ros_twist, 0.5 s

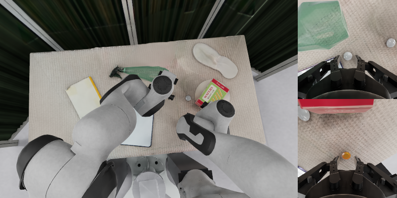R 280 -252 32, -17 17 -97, -72 -69 0, 46. L 469 -118 30, 10 -6 -99, -53 -85 -1, 46. Camera 278 -36 985, 17 -2 -98, -9 -100 0

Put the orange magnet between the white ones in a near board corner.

right_twist: {linear: {x: 0.000, y: 0.000, z: -0.010}, angular: {x: 0.00, y: 0.00, z: 0.00}}
right_gripper: {position: 0.046}
left_twist: {linear: {x: 0.000, y: 0.000, z: -0.010}, angular: {x: 0.00, y: 0.00, z: 0.00}}
left_gripper: {position: 0.046}
